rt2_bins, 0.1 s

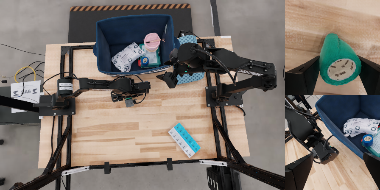R 75 -105 337, 17 71 -69, 81 -49 -31, 79. L 30 77 34, 1 3 -100, -19 98 3, 49. Camera -167 -6 1041, 19 -1 -98, -6 -100 0

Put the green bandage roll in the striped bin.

0 128 128 128 128 128 128 0 128 128 128 128 128 128 237
